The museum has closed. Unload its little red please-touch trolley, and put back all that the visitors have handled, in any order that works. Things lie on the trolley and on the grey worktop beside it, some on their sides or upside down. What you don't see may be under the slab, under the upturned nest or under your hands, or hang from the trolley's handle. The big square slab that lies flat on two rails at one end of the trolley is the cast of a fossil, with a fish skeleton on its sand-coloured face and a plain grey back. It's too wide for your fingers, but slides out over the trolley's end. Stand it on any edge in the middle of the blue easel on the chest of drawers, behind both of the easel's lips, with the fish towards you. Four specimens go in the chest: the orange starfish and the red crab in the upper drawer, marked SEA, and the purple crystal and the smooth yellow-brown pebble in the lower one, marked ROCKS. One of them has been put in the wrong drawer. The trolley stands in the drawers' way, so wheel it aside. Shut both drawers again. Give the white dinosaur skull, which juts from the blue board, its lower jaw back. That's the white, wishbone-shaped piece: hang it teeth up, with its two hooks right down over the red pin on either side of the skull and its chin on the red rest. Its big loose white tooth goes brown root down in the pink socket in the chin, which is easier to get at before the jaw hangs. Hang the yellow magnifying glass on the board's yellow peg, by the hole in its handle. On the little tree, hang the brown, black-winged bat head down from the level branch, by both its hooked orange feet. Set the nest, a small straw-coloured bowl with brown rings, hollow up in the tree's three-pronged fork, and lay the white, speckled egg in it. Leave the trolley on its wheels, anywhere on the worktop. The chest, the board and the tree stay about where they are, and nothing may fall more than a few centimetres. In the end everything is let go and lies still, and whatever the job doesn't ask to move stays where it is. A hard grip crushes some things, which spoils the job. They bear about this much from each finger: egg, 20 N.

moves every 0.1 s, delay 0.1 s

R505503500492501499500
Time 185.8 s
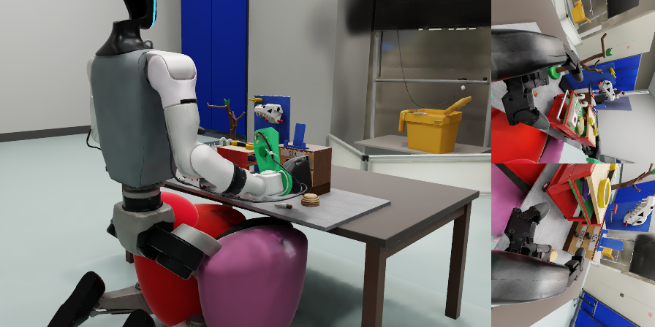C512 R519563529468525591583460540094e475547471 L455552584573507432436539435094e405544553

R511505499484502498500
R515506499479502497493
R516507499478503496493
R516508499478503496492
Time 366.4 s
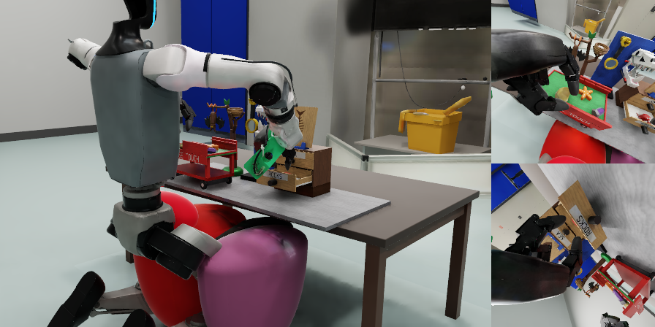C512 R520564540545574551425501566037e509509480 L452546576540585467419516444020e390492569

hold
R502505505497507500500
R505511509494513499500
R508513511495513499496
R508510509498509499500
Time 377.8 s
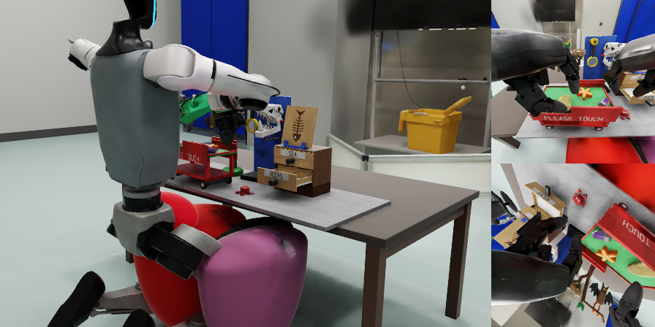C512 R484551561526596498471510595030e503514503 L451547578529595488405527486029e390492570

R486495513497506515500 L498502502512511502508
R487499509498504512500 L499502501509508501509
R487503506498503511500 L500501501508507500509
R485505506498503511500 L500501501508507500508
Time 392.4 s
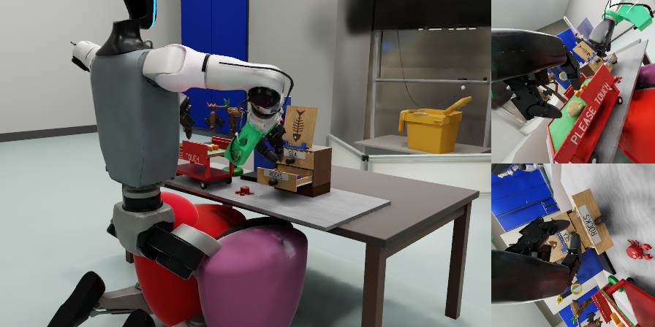C512 R519560540570569518451528583019e509509477 L449551583533587538423501564051e392494571

L503515507501497500500
L500509505
L500507504
L501507503
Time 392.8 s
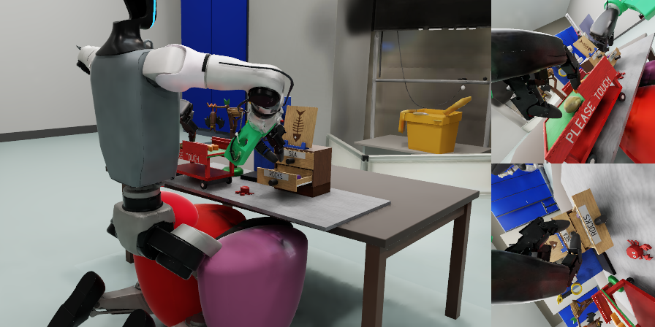C512 R519560540570569518451528583019e509509477 L451555585532586539421502561051e394497574

L501509504
L501509504
L501509503
L500507502
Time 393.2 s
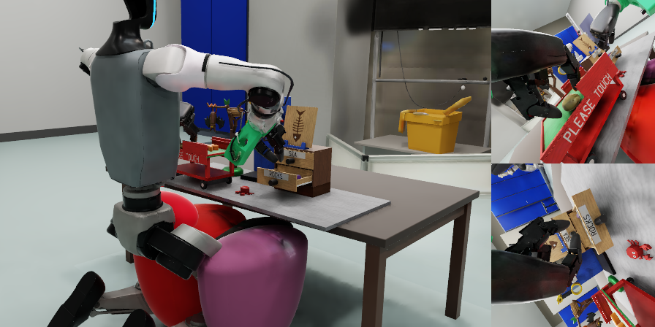C512 R519560540570569518451528583019e509509477 L452558586532586539421502561051e396498574

L499504501
L498503500500501501481
L499503500500501501481
L499503500500501501460
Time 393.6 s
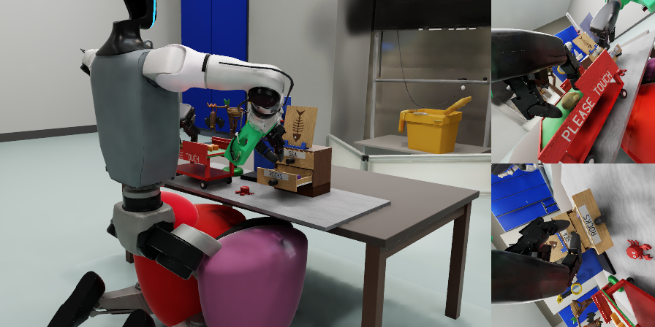C512 R519560540570569518451528583019e509509477 L452559586532586539421502561046e396499575

L499502499500501500460
L499501499500501500471
L499501500500500500471
L499501500500500501471
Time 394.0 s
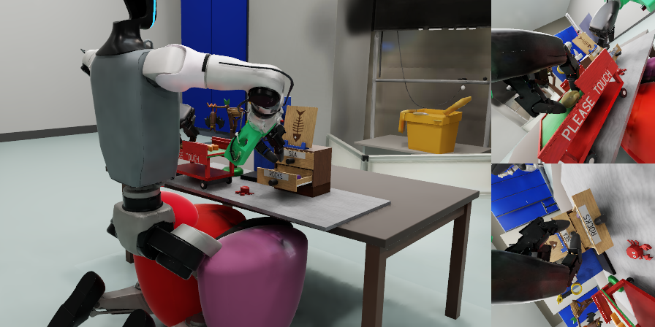C512 R519560540570569518451528583019e509509477 L452559587532586539421502561033e396499575

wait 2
L499497500
L500492500
L501484500
L504477501
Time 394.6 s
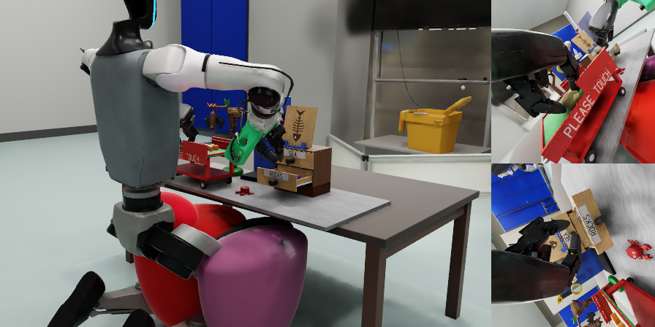C512 R519560540570569518451528583019e509509477 L451559587530587539421500561033e396499575

L505481500
L504489500
L504495500
L504495501
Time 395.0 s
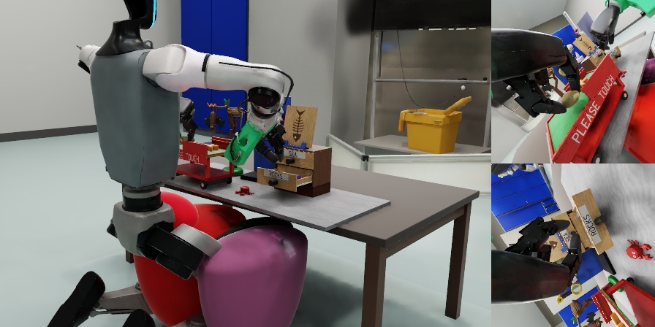C512 R519560540570569518451528583019e509509477 L451554587530587539422499562033e395496574

L504495501
L504495501
L503496501
L502497501
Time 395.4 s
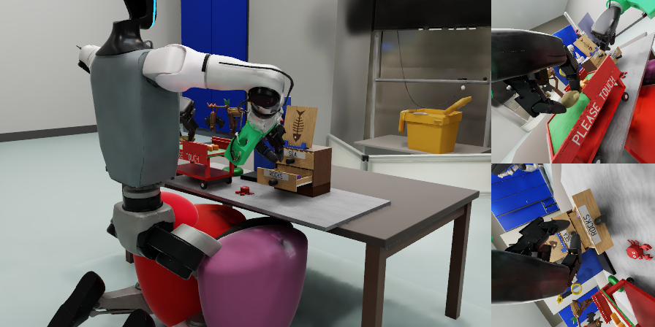C512 R519560540570569518451528583019e509509477 L452554587530587539421500562033e395496574

L501498501
hold
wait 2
R509499487501500500496 L512497496500500498490
R517498475 L523494492501501497490
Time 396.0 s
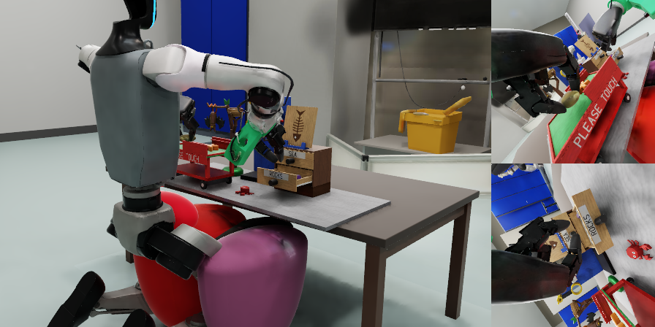C512 R520560540570569518451528583019e509509477 L452553587531587539421501561033e395496574

R521498468 L529493489501501497490
R518500468499499501492 L531495485501501497490
R518501466498499501492 L533497481501501496490
R519502465498499502494 L534498479502502496490
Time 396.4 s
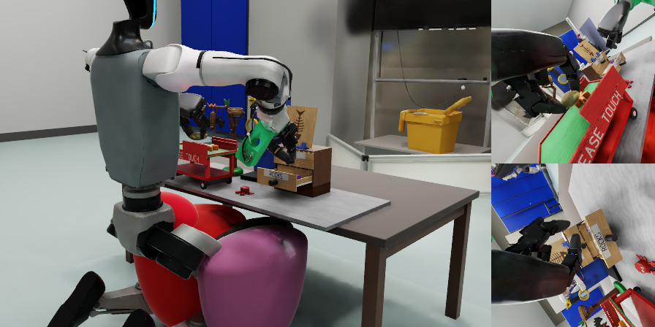C512 R527557530571568519452527583016e508505469 L462551582535585539422503563033e399498576

R520503464499500502488 L533499479503502495490
R520503463499500502490 L533500478503502495490
R521503463 L533501478504502495490
R513503475 L532503478504502496490
